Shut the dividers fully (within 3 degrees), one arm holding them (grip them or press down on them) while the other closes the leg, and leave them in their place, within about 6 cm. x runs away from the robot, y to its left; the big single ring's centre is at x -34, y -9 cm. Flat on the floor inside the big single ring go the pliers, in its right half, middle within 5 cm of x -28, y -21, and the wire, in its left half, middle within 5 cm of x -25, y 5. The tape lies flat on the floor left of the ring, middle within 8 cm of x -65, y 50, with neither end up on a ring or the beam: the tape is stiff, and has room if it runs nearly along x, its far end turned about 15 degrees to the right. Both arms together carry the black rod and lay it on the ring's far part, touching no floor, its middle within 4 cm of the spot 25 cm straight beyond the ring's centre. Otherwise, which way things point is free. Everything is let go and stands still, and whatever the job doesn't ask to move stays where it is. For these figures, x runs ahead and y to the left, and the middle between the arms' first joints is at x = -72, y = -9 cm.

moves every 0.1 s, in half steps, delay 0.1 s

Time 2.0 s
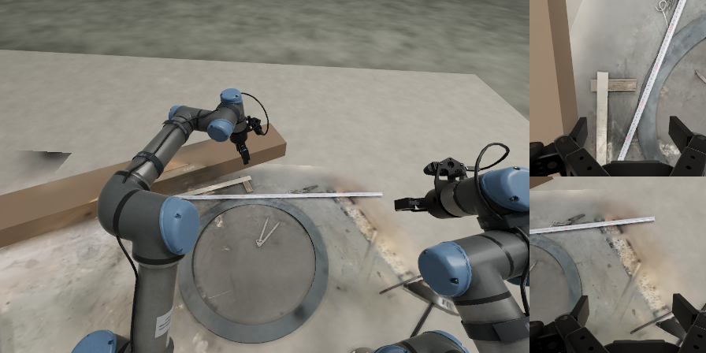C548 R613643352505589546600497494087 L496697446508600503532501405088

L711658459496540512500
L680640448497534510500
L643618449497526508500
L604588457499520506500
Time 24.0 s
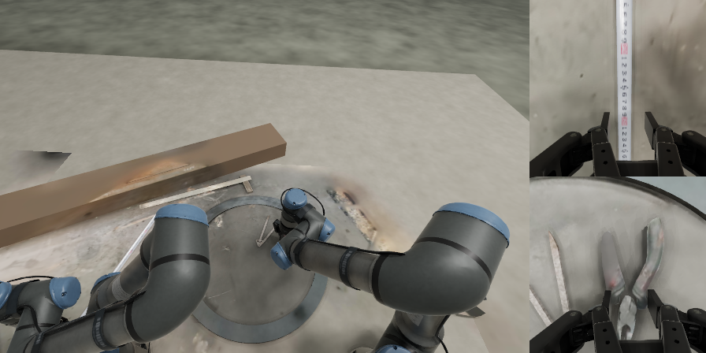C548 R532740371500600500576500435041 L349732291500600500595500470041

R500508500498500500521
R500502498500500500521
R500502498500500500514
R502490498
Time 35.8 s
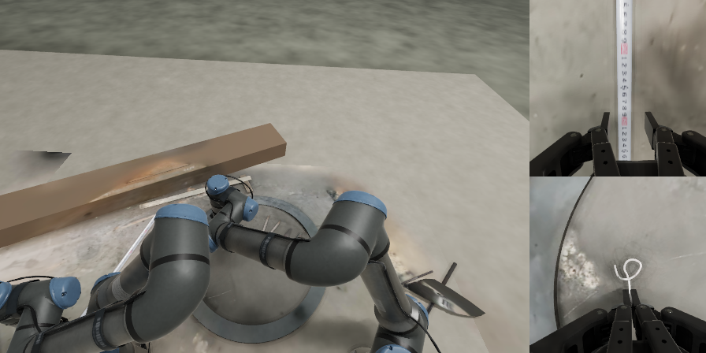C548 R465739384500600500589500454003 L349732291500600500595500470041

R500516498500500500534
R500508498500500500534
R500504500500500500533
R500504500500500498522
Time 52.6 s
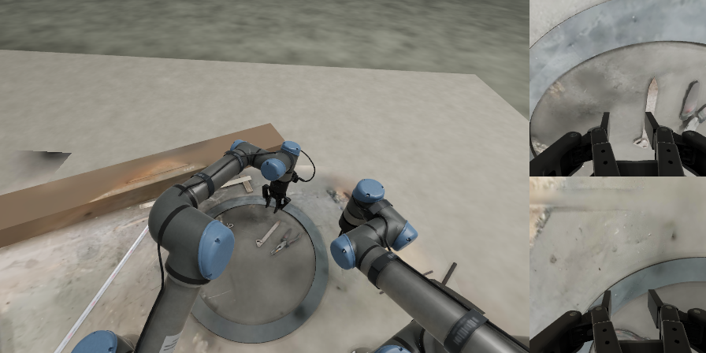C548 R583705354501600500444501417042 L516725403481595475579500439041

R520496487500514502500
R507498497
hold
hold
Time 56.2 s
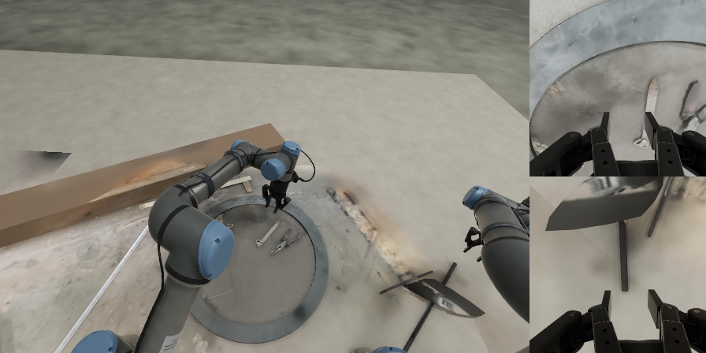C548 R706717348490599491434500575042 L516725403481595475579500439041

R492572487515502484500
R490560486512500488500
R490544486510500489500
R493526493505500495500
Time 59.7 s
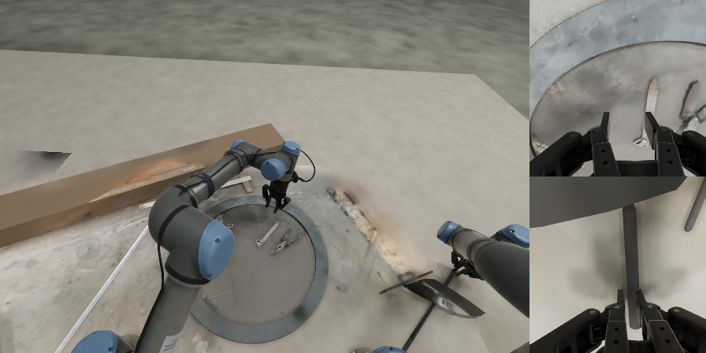C548 R706741343500600500439500579014 L516725403481595475579500439041

R507498493500504500490
R507498493
R505498495
R505498497500502500490
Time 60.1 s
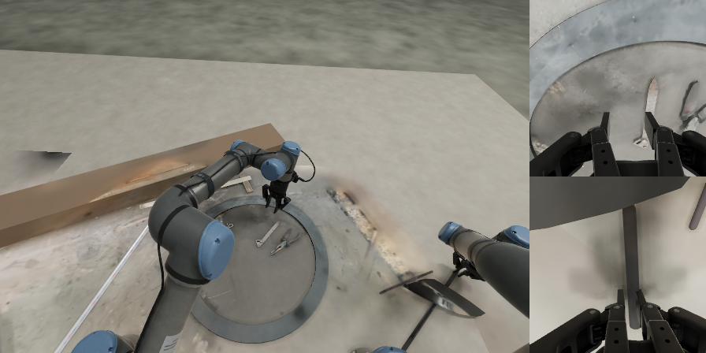C548 R707741341500600500440500580014 L516725403481595475579500439041

R505498497
R505498495500504500490
R505500495
R505500495
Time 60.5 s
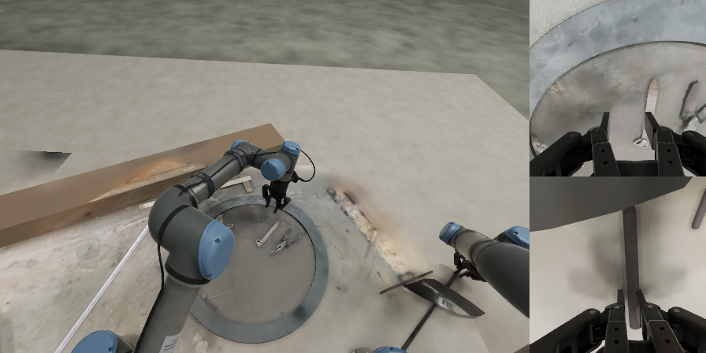C548 R707741341499600499442500581014 L516725403481595475579500439041

R505498495500504500490
R505498495
R505500495
R507498497
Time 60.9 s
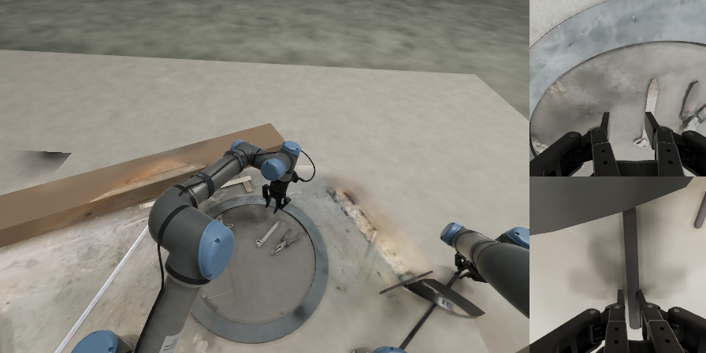C548 R708741340499600499443500582014 L516725403481595475579500439041

R507498497502502498490
R504498499
hold
hold
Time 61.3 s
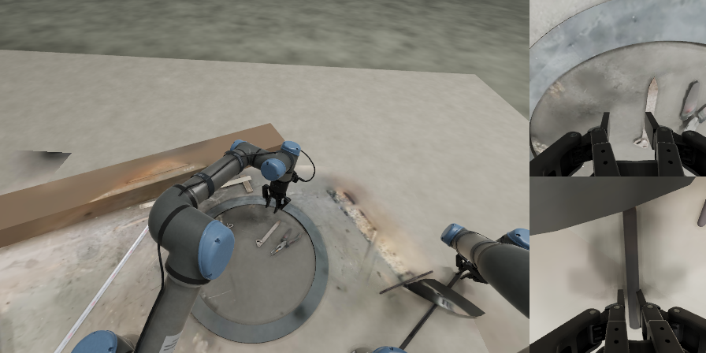C548 R708741339500600500443500582014 L516725403481595475579500439041

hold
R509498491500506500490
R519500483500510500490
R526500478500514500490
R524502477500512500490
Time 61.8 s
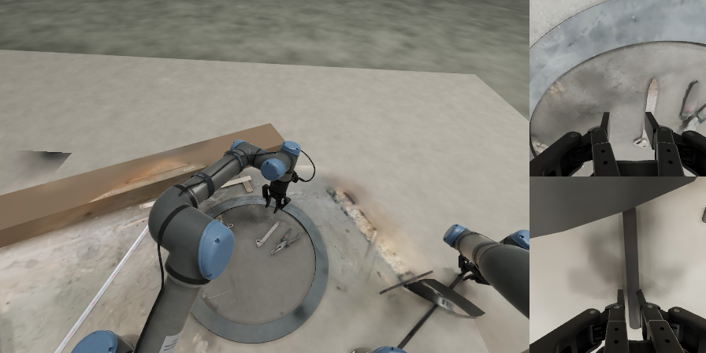C548 R711740337500600500448500585014 L516725403481595475579500439041

R522500477500512500490
R522500475500512500490
R514500486500508502490
R515502484498508502490
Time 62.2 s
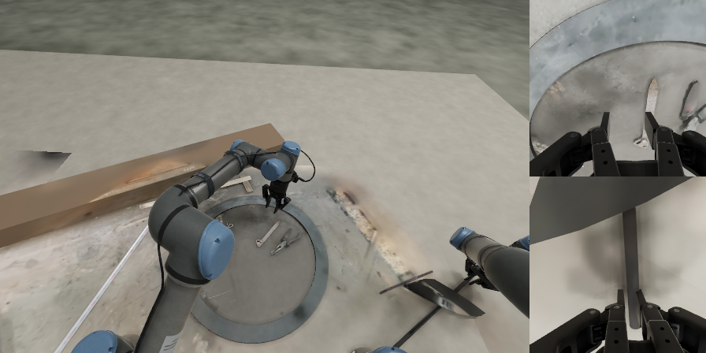C548 R715740333500600500454500589014 L516725403481595475579500439041

R515502482498510500490
R513502482500510500490
R513502484500508500490
R513502480500510500490
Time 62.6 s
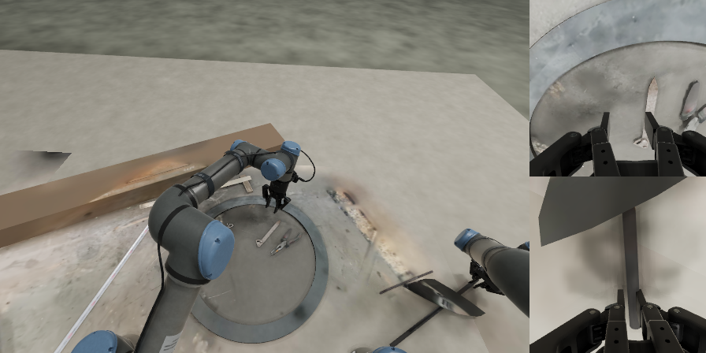C548 R717740330500600500459500591014 L516725403481595475579500439041

R513502482500508500490
R513502482500508500490
R512502477500508500490
R511502481500508500490
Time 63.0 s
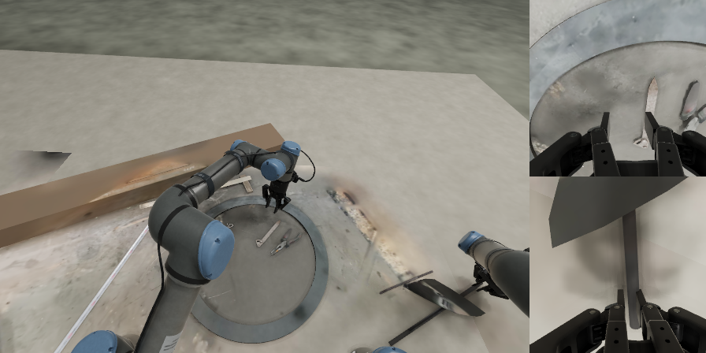C548 R719740326500600500465500594014 L516725403481595475579500439041

R509502481500508500490
R511500479500510500490
R509500481500508500490
R509500479500508500490
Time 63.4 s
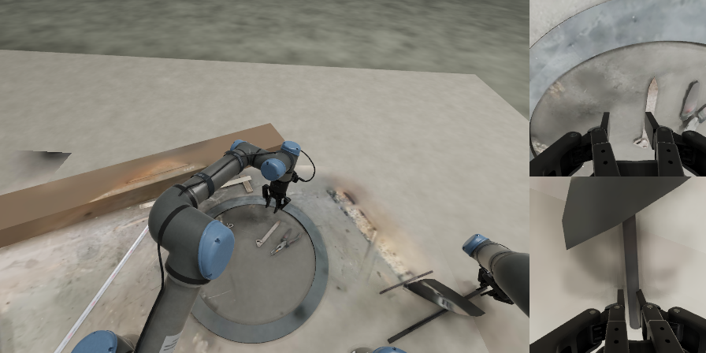C548 R721740323500600500470500595014 L516725403481595475579500439041

R510500477500510500490
R507500479500508500490
R507500481500508500490
R506500477500510500490
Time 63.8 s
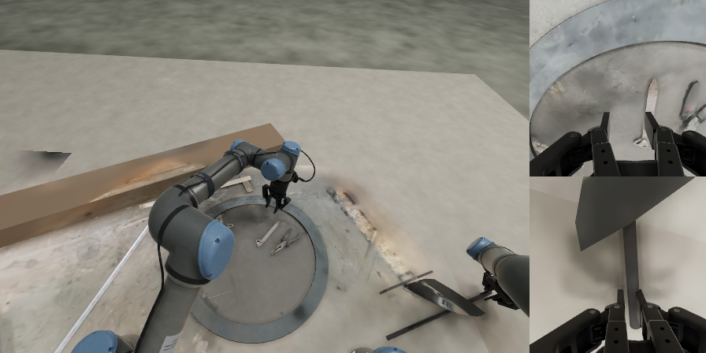C548 R722740319500600500475500597014 L516725403481595475579500439041

R507500479500508500490
R505500479500508500490
R506500477500508500490
R505500479500508500490
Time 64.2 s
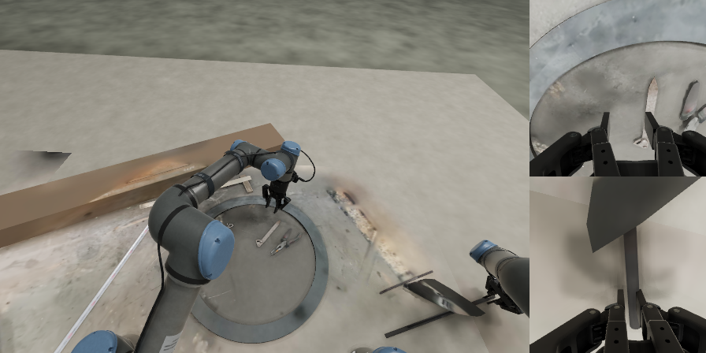C548 R723741315500600500480500598014 L516725403481595475579500439041

R503498478500508500490
R504498476500510500490
R503498480500510500490
R501500480500508500490
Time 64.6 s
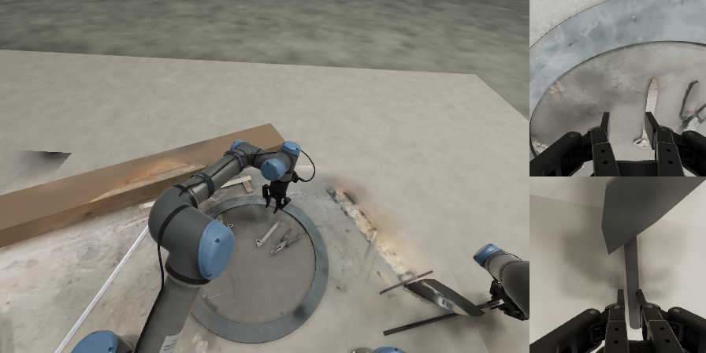C548 R724740311500600500486500599014 L516725403481595475579500439041

R500500476500510500490
R499500478500508500490
R501500478500508500490
R500500476500508500490
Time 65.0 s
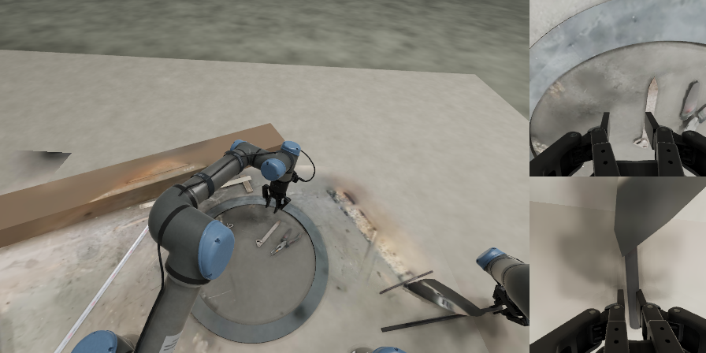C548 R723740307500600500490500600014 L516725403481595475579500439041

R499500478500508500490
R499498480500508500490
R497500477500510500490
R497500479500508500490
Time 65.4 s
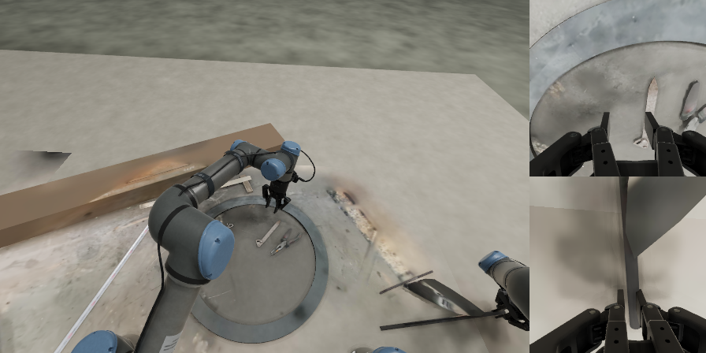C548 R723740303499600500496500600014 L516725403481595475579500439041

R497500481500508500490
R499498482500508500490
R497500479500510500490
R497500481500508500490
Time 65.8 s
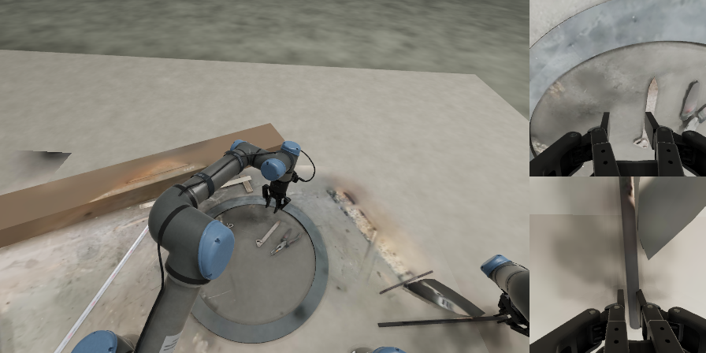C548 R723740299499600500502500600014 L516725403481595475579500439041

R494500483500506500490
R496498483500506500490
R496500485500506500490
R496500485
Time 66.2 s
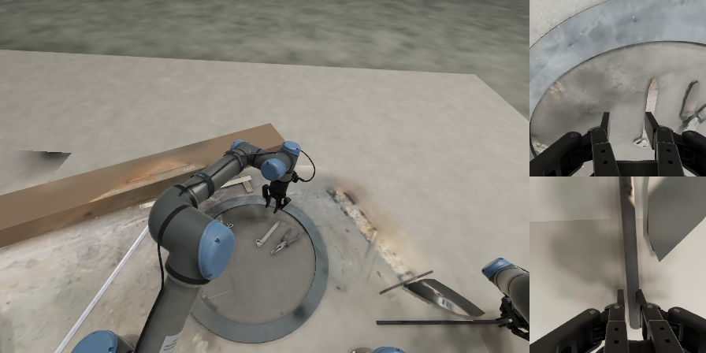C548 R722740296499600500506500600014 L516725403481595475579500439041

R496500487500506500490
R498500490
R498500490500506500490
R498500490
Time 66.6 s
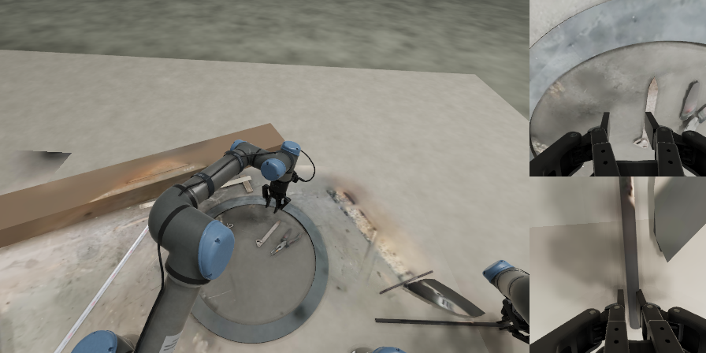C548 R721741294499600500508500600014 L516725403481595475579500439041

R497500491
R499500494500502500490
R499500494
R499498494500504500490
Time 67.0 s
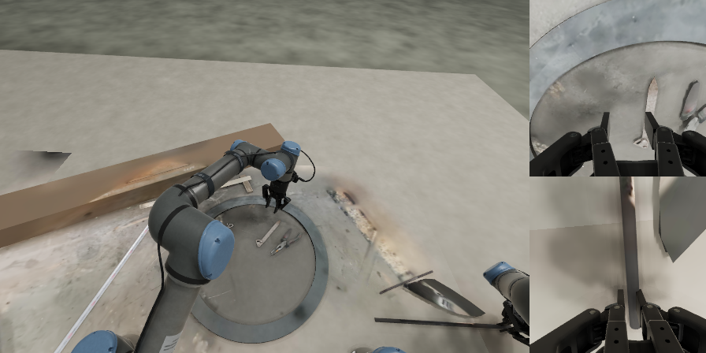C548 R721740293499600500510500599014 L516725403481595475579500439041

R497500493
R497500493
R497500493
R499500496500502500490
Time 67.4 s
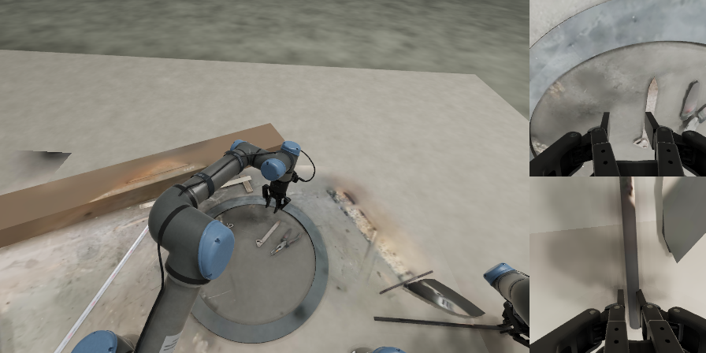C548 R720740292499600500512500599014 L516725403481595475579500439041

R499500496
R499500496500504500490
R499500494
R499500494
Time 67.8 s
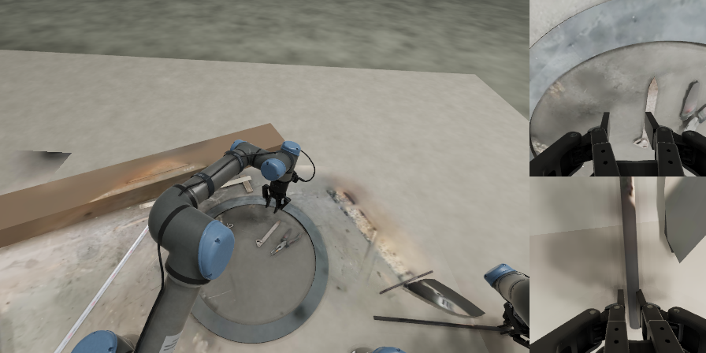C548 R720740291499600500513500599014 L516725403481595475579500439041

R499500494500502500490
R499500496
hold
hold
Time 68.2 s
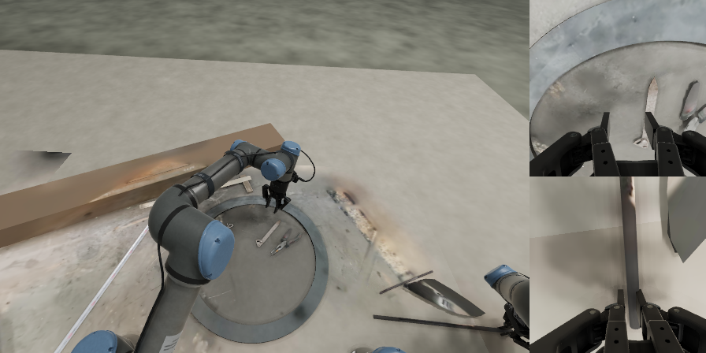C548 R720740290499600500514500599014 L516725403481595475579500439041

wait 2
L528502490503506496500
L602510457506524489500
L705518402511548479500
L792526334517572470500
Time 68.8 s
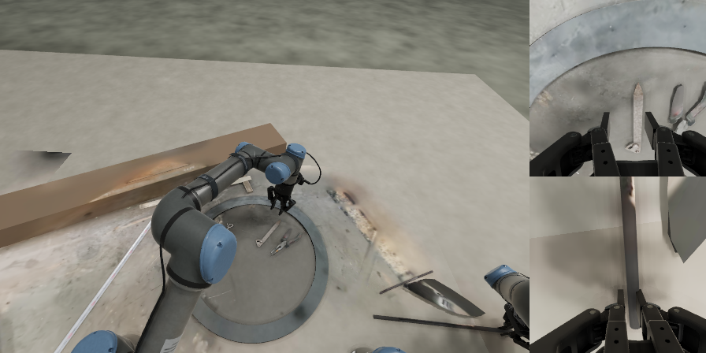C548 R720740290499600500514500599014 L540727392485597483566497425041

L707516374511550479500
L722516327512558475500
L750512265513570470500
L718512286510562473500
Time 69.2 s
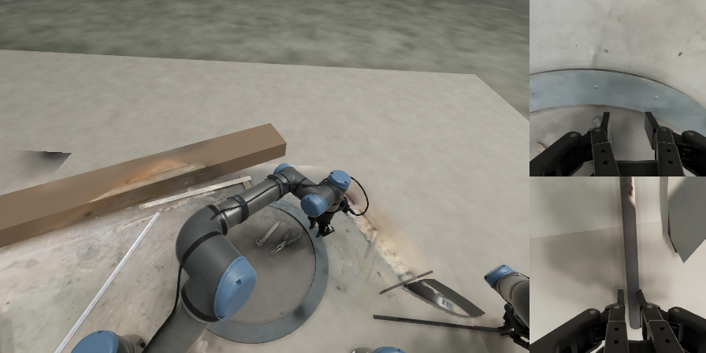C548 R720740290499600500514500599014 L585730356498600495529496404041

L684508275508558475500
L671506253508560475500
L645504279507552479500
L595500328504538484500
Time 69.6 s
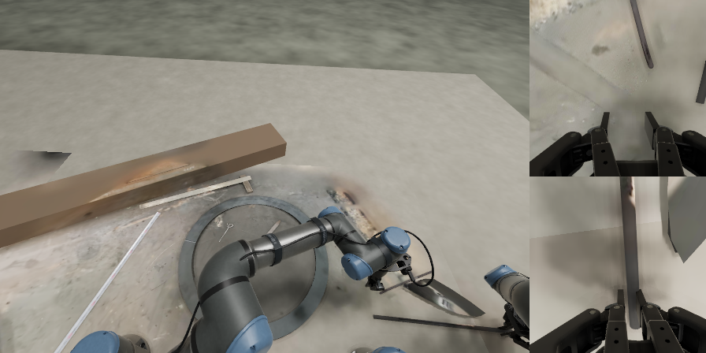C548 R720740290499600500514500599014 L612731319511599498497498400041

L558500383504524488500
L549500400501522490500
L510500475
hold
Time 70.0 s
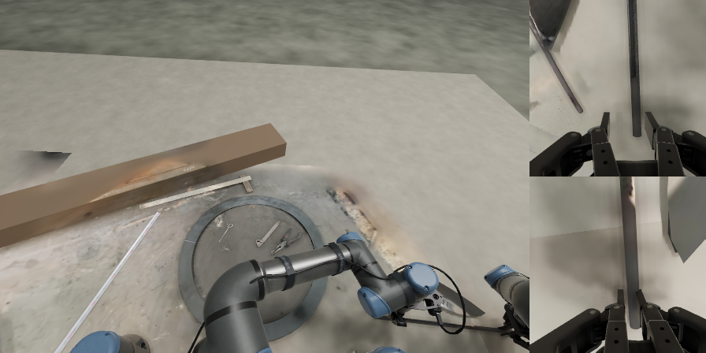C548 R720740290499600500514500599014 L619730304515599497486500401041

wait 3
L500506498
L499512496
L499518494500498500500
L497520491
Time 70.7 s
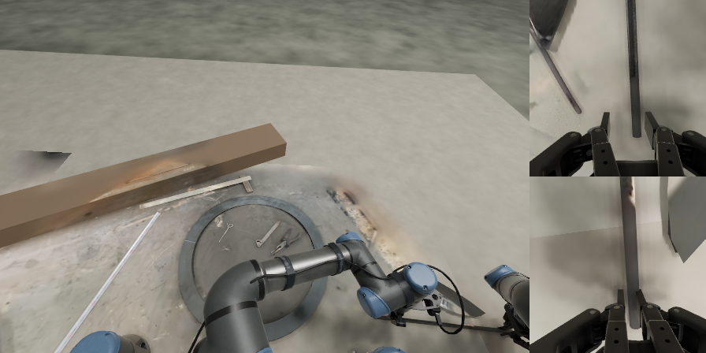C548 R720740290499600500514500599014 L618732304515599497486500401041

L501524492
L501532494
L501536496
L500536498
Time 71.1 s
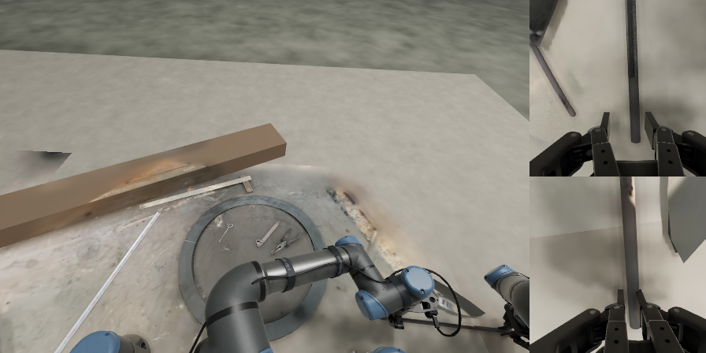C548 R720740290499600500514500599014 L619737303515599498487500401041

L500524498
L500518498
L498516498
L500514498500500500460
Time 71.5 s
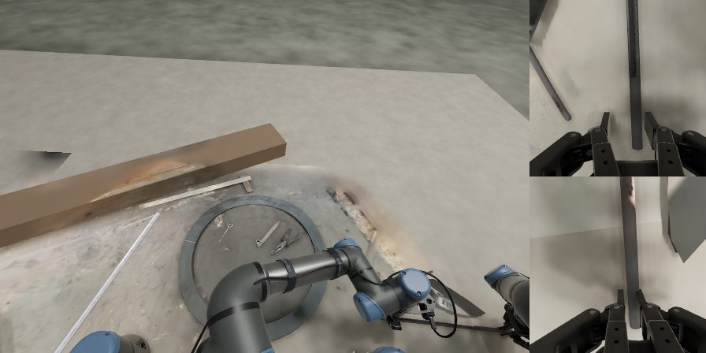C548 R720740290499600500514500599014 L619740303515599498487500401041

L500508498500500500460
L500504498500500500461
L500502498502500500478
L500502498500500500487
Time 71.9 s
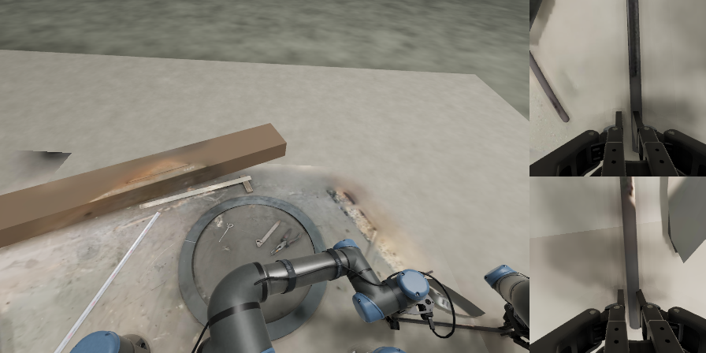C548 R720740290499600500514500599014 L619741303515599498487500401014

L500502498500500500487
L500500498500500500487
hold
R500488500 L500488498
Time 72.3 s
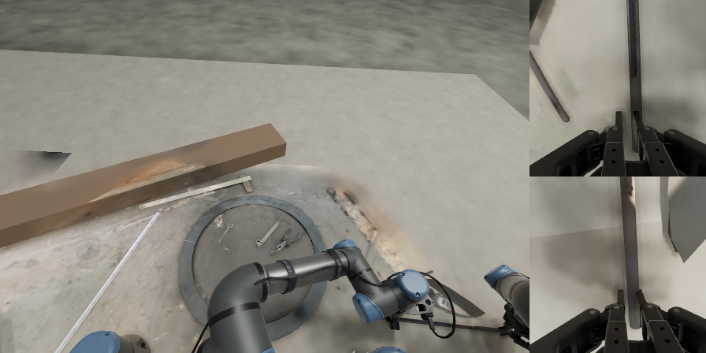C548 R720740290499600500514500599014 L619741303515599498487500401014

R500476500 L500476498
R500468500 L500466498
R500468500 L500464498
R502470500 L502464498
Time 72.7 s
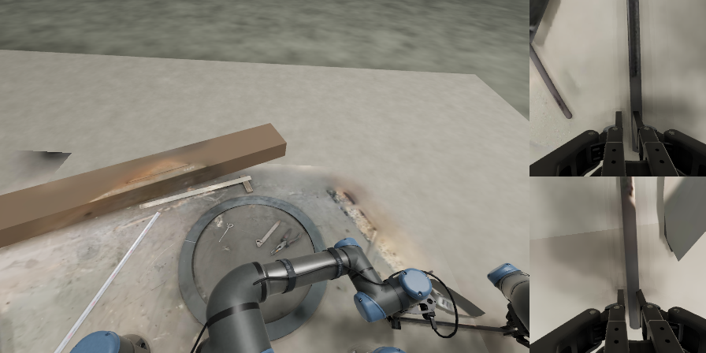C548 R719735290499600500514500599014 L618736303515599498487500401014

R502468500 L502464498
R502468500 L502464498
R500468500 L500464498
R502480500 L502476498
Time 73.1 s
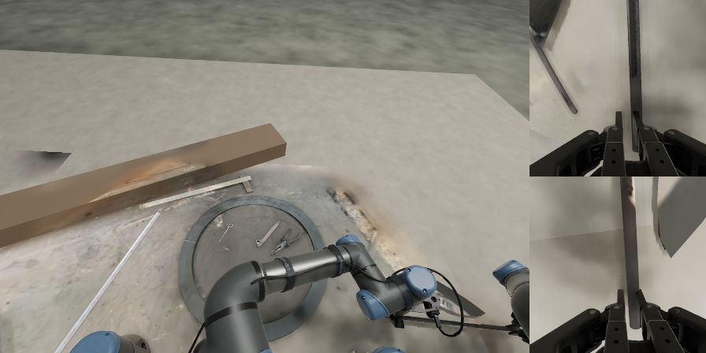C548 R720730290499600500514500599014 L618731303515599498487500401014

R502492500 L502486498
L502494498
hold
hold
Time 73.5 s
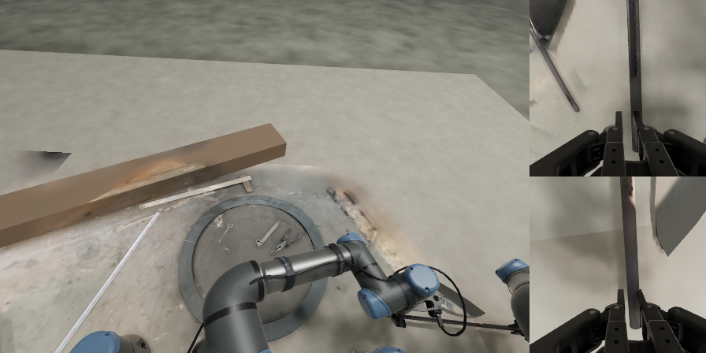C548 R720729290499600500514500599014 L618730303515599498487500401014

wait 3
R491500509 L491498507
R481500515 L481498515
R472500522 L473498520
R472498522 L472500522
R472498522 L473500520
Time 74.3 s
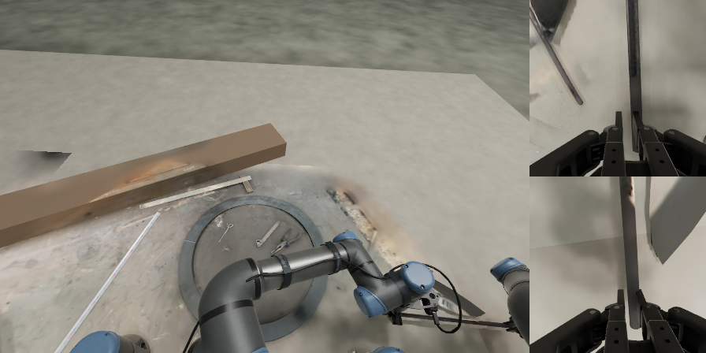C548 R715729294499600500514500599014 L614729306515599498487500401014

R475498520 L475502520
R475500520 L475502520
R475498520 L475502518
R475498520 L475502518
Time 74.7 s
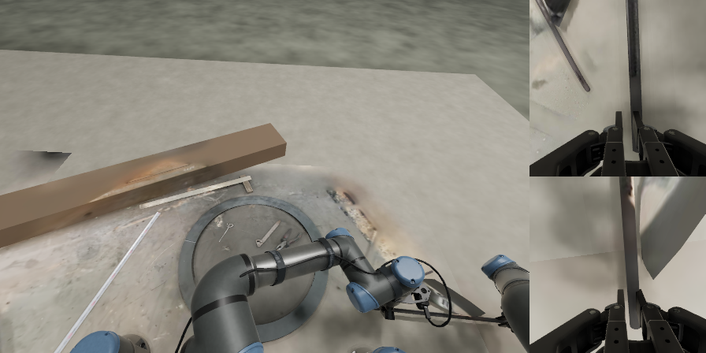C548 R711729297499600500514500599014 L610729310515599498487500401014

R475498520 L475502518
R472500522 L473502520
R472500522 L473502520
R472498522 L473502520500498500490
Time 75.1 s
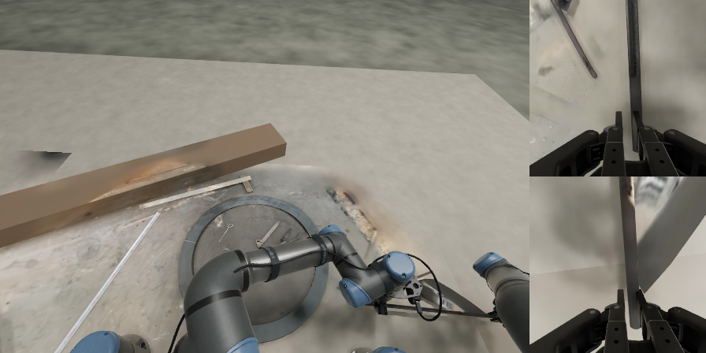C548 R706729301499600500514500599014 L605729313515599498487500401014

R475498520 L473502520
R473498520 L473500520
R475500518500498500490 L475502520
R475498520 L475502520
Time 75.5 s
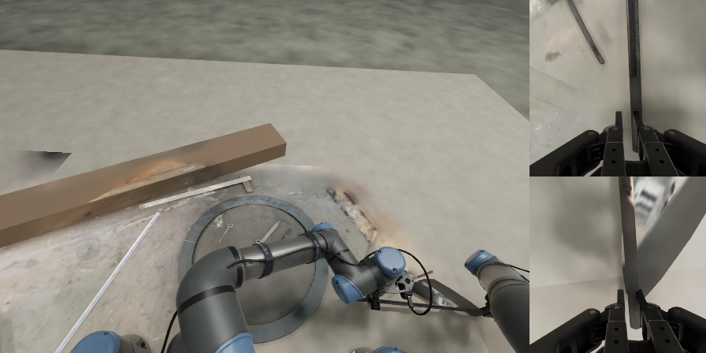C548 R702729304499600500514500599014 L600729316516599499488500401014

R475500520 L475502518
R472498522 L473502520
R473500520 L473502520
R473498520 L473502520
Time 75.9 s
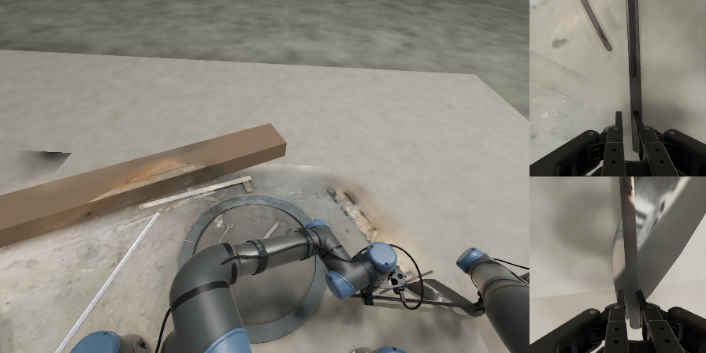C548 R697729308499600500513500599014 L596729320515599499488500401014

R473500520 L473502520
R472498522 L473502520
R475500520 L475502518
R475498520 L475502518
